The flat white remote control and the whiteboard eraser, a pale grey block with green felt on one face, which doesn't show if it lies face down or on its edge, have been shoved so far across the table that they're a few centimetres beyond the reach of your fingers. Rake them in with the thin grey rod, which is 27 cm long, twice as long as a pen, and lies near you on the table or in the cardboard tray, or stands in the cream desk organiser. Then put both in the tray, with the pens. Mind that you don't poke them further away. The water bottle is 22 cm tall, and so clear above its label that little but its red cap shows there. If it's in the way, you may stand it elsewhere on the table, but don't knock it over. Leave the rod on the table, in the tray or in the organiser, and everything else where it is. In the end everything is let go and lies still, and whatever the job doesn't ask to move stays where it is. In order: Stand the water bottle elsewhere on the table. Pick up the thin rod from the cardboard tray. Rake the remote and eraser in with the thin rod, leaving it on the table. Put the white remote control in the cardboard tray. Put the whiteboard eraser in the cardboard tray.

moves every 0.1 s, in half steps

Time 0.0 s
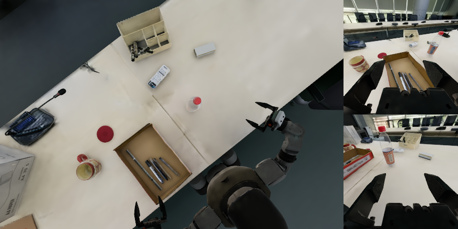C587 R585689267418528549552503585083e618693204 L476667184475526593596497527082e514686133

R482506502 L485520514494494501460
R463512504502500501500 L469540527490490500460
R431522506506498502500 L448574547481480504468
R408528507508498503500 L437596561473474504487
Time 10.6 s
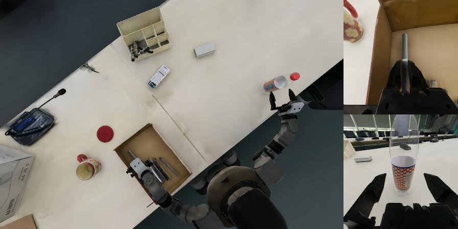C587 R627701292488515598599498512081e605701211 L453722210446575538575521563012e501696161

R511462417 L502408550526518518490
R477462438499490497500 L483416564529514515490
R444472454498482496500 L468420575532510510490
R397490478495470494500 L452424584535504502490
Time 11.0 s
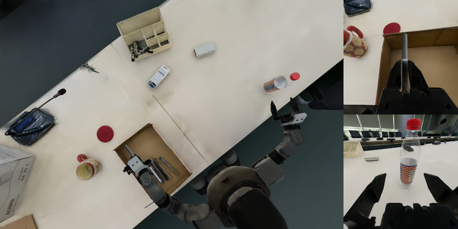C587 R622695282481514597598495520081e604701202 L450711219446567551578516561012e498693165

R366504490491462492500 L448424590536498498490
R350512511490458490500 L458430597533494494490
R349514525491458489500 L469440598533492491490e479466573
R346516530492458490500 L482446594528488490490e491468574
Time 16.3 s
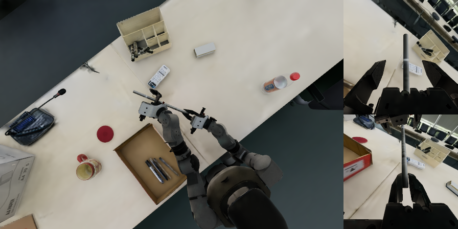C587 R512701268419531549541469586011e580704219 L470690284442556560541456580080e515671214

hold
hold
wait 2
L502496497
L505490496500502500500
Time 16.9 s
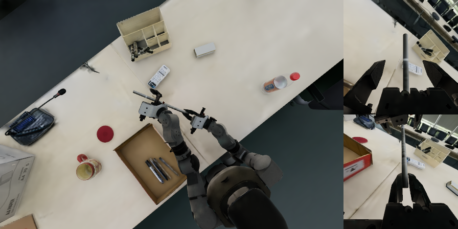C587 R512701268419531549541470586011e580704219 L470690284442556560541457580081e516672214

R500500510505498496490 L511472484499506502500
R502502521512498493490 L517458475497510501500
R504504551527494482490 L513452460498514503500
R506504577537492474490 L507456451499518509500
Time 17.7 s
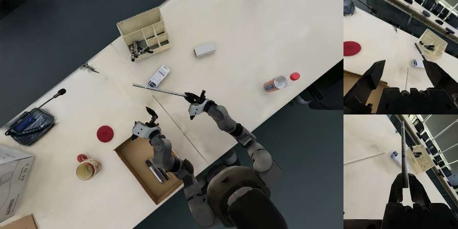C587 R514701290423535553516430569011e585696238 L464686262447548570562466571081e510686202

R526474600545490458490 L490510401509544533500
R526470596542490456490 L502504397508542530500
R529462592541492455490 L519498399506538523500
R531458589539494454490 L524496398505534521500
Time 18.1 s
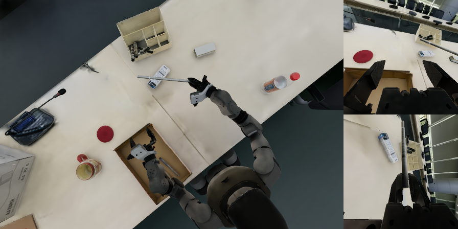C587 R518696306428541557489413548011e586686250 L463689243457539581582479553081e502696180

R535462580536496454490 L531490405506526516500e495512380
R537468574535496456490 L532488408504518515500
R529486556527498465490 L532482432506512509500
R522498542520500475490 L522484447506506509500
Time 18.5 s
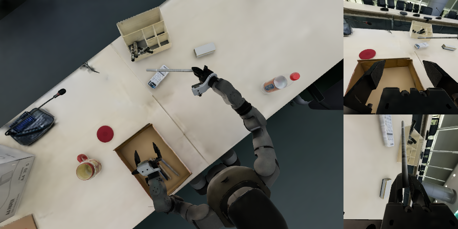C587 R523694316437548561464412531011e585677255 L469689230465536586589485542081e503697162

R515498527511502488490 L508488467504502505500e507494454
R512486521507504497490 L498494479e502492470
R509478516505504503490 L492490490
R508474517505506506490 L490500490502494497500
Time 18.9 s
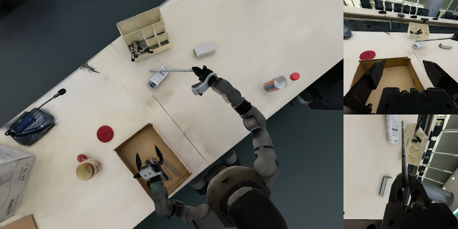C587 R524696317439550562459414529012e584676256 L471688228466534588591487540081e503697158

R508474517505506506490 L490502490501494498500
R507474515504506505490 L488502489501494498500
R507480512504504505490 L490500490
R504486508 L491500492
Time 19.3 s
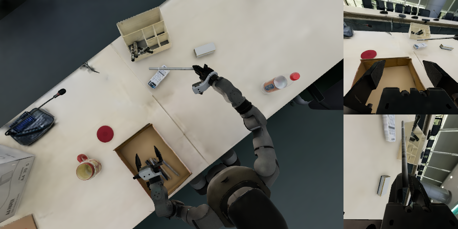C587 R524694318439547563460412527012e585676256 L470688227465534587590486542081e504697158

R502492504 L495500497
R501496503
hold
hold
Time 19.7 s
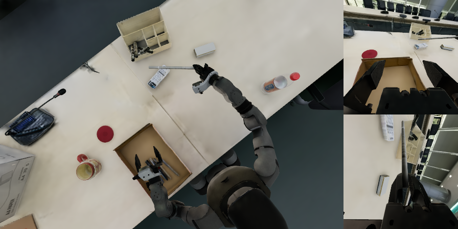C587 R524693318439547564461412527012e584676256 L470688227464534587590486542081e504697158

hold
hold
R498518503
R494534505
R501546498501500498490
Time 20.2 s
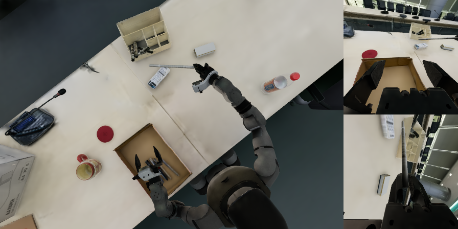C587 R525696320440546565462412527012e584677255 L470688227464534587590486542081e504697158

R505552489
R517534475
R523516467
R525500459
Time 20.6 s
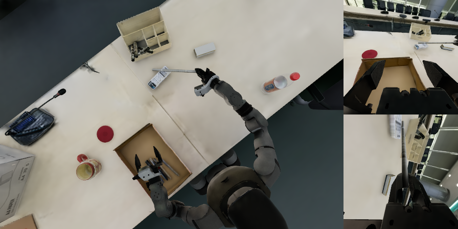C587 R528701316439546565461412526012e589680253 L470688227464534587590486542081e504697158

R529498457498496499490
R532500454
R532504449497496501490
R532506442499496502490
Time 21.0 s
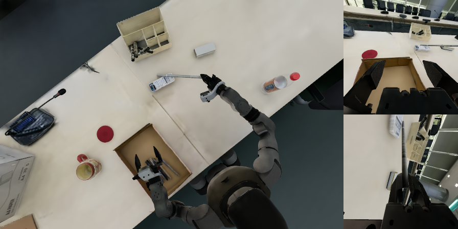C587 R534701309439545565460412525011e598683249 L470688227464534587590486542081e504697158

R533504438499494502490
R531506434499494502490
R529504430498494503490
R526500426498494503490
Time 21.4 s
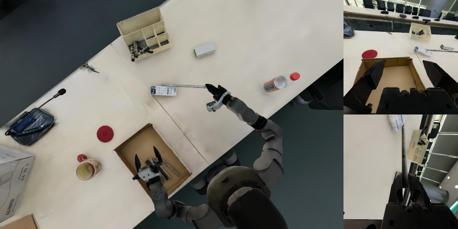C587 R540703297436546562460412524011e608685242 L470688227464534587590486542081e504697158

R526498423499494504490
R524498419499494504490
R523500417501494503490
R526498416501492503490
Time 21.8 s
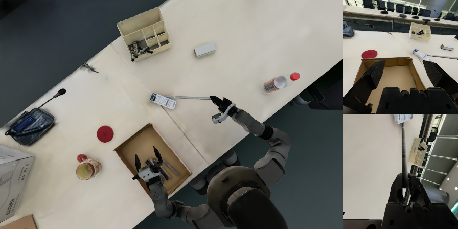C587 R545703283434546559460412524012e616686234 L470688227464534587590486542081e504697158

R527498414501492506490
R528500417501492506490
R528500420499494504490
R526498423501494503490
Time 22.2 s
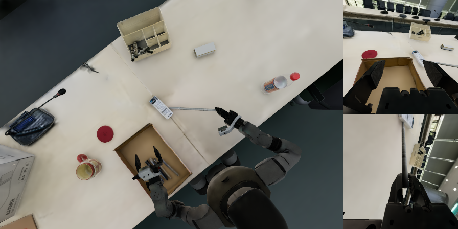C587 R551704270431545557461411523012e624683223 L470688227464534587590486542081e504697158

R526500426499494502490
R517484446505492503490
R509472465508490506490
R505452496518490505490e510484482
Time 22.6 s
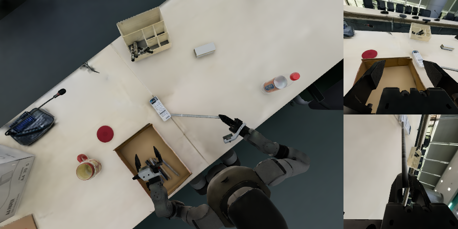C587 R554699263428540557462409516012e628679216 L470688227464534587590486542081e504697158

R508446517522492503490e509486494
R519462568524504500490
R528484611526516498490
R538502643521530495490
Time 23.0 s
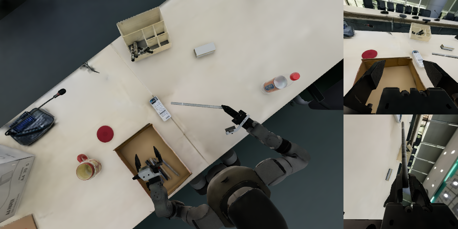C587 R555690277428527564464407498012e627679221 L470688227464534587590486542081e504697158

R546514648516538491490
R552516650511542488490
R557516651507542486490
R562512649504544483490
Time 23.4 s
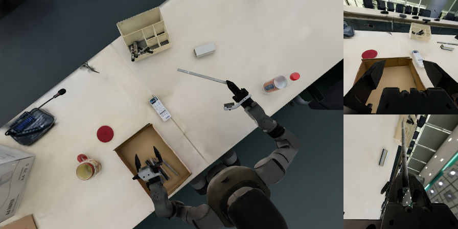C587 R560688304445520581460408496012e620681235 L470688227464534587590486542081e504697158

R566508647501546484490
R572504639498544482490
R579508632493544478490
R568520595490534479490
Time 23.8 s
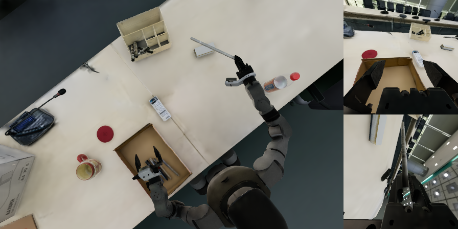C587 R569684329467521592454411504012e610678247 L470688227464534587590486542081e504697158

R557536561489526480490
R538536526490514486490
R520524509494506491490
R507516500495502497490
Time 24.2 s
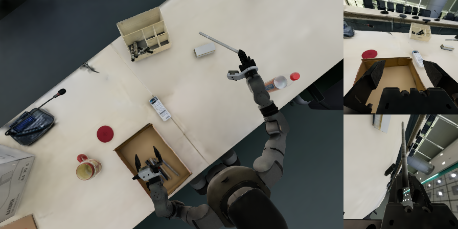C587 R575688334476527593449415511012e607676250 L470688227464534587590486542081e504697158

R506510499
R507508500
R506508499
R506508499
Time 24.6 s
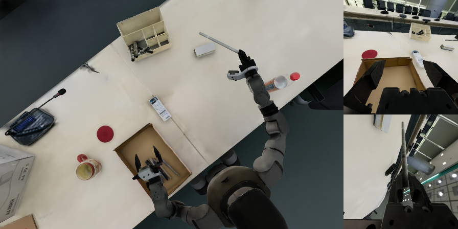C587 R575688335476527593449415512012e607676250 L470688227464534587590486542081e504697158

R503506499
R503504499
hold
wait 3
R501516503 L499508516498500499500
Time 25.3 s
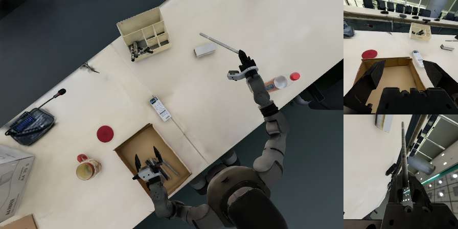C587 R575689335477528593448415513012e607676250 L470688227464534587590486542081e504697159

R498530506 L498518535
R501546503 L493532563494498498500
R498550499499498497490 L491544581489494498500
R501534481 L495550591485494497500
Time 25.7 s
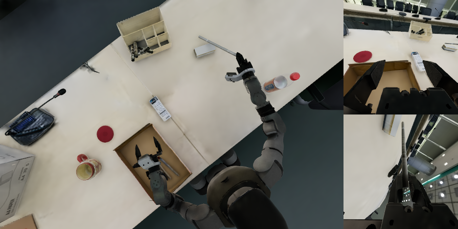C587 R576697334477529593448416514012e606679248 L469692239465536586589486543081e502697166

R507518466 L500554592484494499500
R503496453502496501490 L508552591481494499500
R502490451 L512548588481492499500
R503490446498496503490 L522544588478490500500
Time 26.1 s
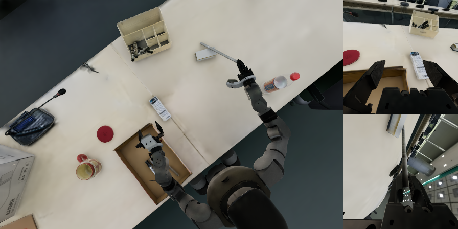C587 R578698326476529593447416513011e612681243 L471700255462545581587488547081e503696181

R502490443 L529544588476490500500
R500490440498496503490 L542542580473488501500
R500492437 L546542571471486500500
R500492432499496502490 L547544552473488501500
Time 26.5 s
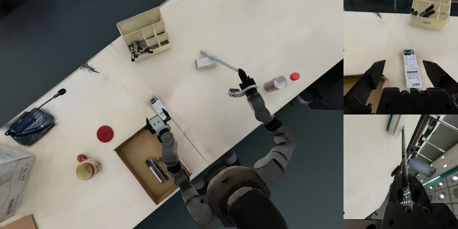C587 R579698315474531592447416514011e619681236 L479708269459558570584493554081e509693196

R500490430499496502490 L542542538474490502500
R499490424499494502490 L527536524482492502500
R498492421 L518524520489494502500
R501490418499496502490 L507508512495498504500
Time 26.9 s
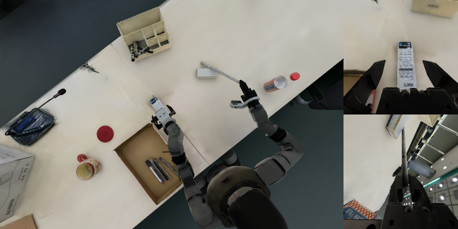C587 R579698302472533590447416514011e625679227 L483716273456567561580499559081e513690201

R503490417 L503496509
R507490415499496502490 L506488509502502504500
R512490416 L505484511504502505500
R514490423 L505484511504502505500
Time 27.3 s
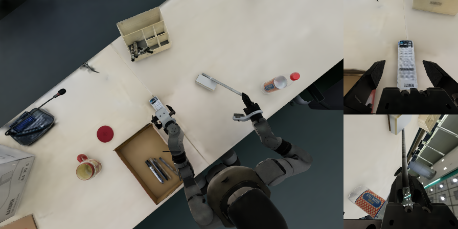C587 R582698287471534589447416515011e629677216 L483717273456567560580499560081e514690202

R516490431502496501490 L505484511504504505500
R513472456505496503490 L506486509
R508454474505494506490 L505490506
R505448496502494521490 L501494503
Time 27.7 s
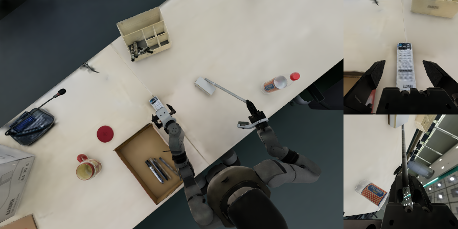C587 R585693280469532590449415512011e632672208 L483715273455565561580500560081e514690202

R509454508498494530490e506476477 L502498501
R501488506483498542490e498502482
R498522496468502546490
R489552485457506548490
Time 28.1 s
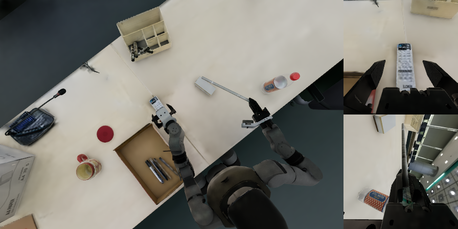C587 R584690281460531586471406520011e632671205 L483715274455565561580500559081e514690202

R485562480454506546490
R481570475449508545490
R480574472448506544490
R477572470448506544490
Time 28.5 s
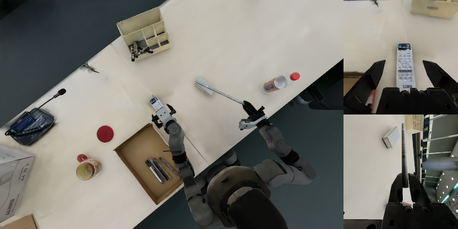C587 R581700278455541579498411545011e630676205 L483715274455565561580500559081e514690202

R477572467446506543490
R475568466446506543490e480534486
R474566463446506543490e480534486
R473562462446506543490
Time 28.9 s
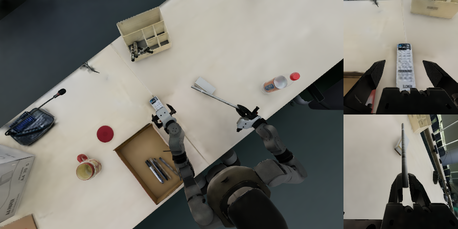C587 R577710274447550568521430568011e626682204 L483715274455565561581500559081e514690202

R471558461446506543490
R473554462446506543490
R474552460445506542490
R475550459443506541490
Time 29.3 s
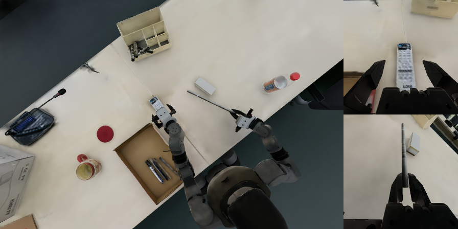C587 R573719269437555555538461584011e623686204 L483715274455565561580500559081e514690202

R475548459444506539490
R482546463452504530490
R487544467460504523490
R489536473470502516490
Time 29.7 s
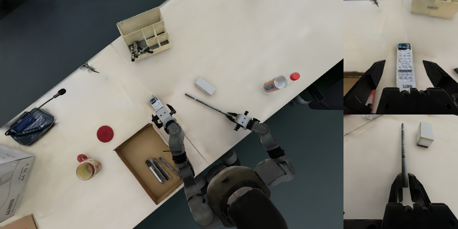C587 R570726265429556544546489588012e621689204 L483715274455565561580500559081e514690202

R490530476477502513490
R495520479484500506490
R496514481488500504490
R497510483492498502490
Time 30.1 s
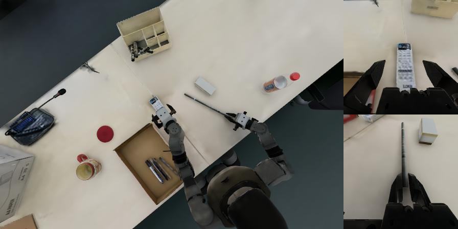C587 R569727265428555542547495588012e620690205 L483715274455565561580500559081e514690202

R497510483492498502490
R499510484493498500490
R499508484493498500490
R499506487
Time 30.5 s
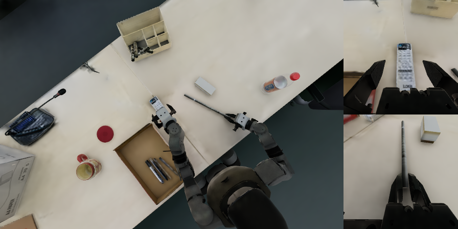C587 R569728264428556540547497588012e620690204 L483715274455565561580500559081e514690202

R500504490
R499502494
hold
hold
hold
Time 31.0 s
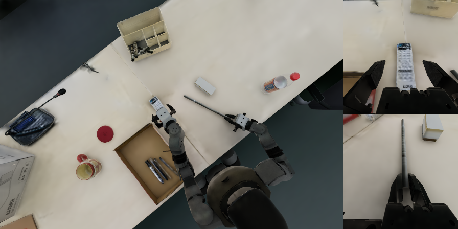C587 R569728263427557539546498589012e620690204 L483715274455565561580500559081e514690202

R500500500502500501540 L499512504498500499500
R500500500502500501540 L499526509497500498500
R504490498500500500540 L495540514493498495500
R508482496500502500540 L493544517493498495500
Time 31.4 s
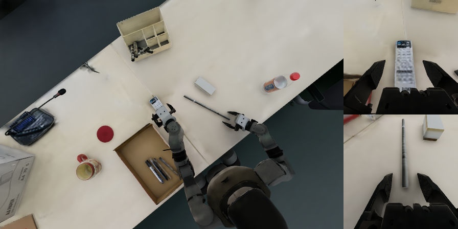C587 R569728262428557539546498589060e621689204 L484720275456568559581500559081e514688203

R504450508500502500529 L493546514495498497500
R497424525503502499515 L490546510496498499500
R470436565501504498500 L490534508497498501500
R448460598499508497500 L490522508
